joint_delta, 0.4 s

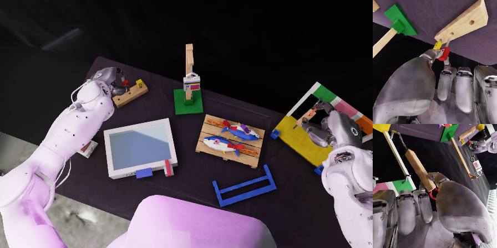R joints 54 -63 45 104 -85 5 -29, 558 -226 281, 43 50 -75, -86 48 -17, 17, tips -47 -81 193, -46 -107 194, -27 -77 97, -7 -80 91, 11 -88 81. L joints 48 -52 43 72 -90 4 -31, 586 383 103, 32 -27 -91, 65 76 0, 11, tips -44 85 189, -44 104 190, -27 77 97, -6 80 92, 12 87 83. Camera 179 28 1032, 32 10 -94, 28 -96 0

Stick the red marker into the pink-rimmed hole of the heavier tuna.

R500500500500500500500483t500501500i500501500 L569502430637545636515489t500500500i500500500
